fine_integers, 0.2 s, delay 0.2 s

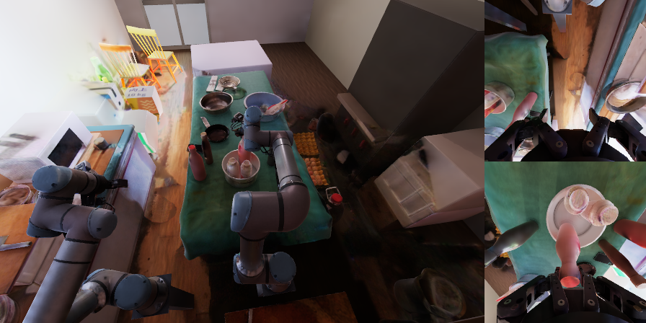R 700 -247 311, 49 4 -87, -8 100 0, 43. L 371 368 399, 46 0 -89, -3 100 -1, 88. Camera -129 -112 1110, 62 -9 -78, -14 -99 0
69966,-24706,31121,-1026,26207,326,4299,37131,36837,39901,-377,26646,-89,8755

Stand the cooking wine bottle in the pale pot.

70165,-24858,28352,-1017,26212,324,245,37132,36837,39902,-376,26646,-89,8760
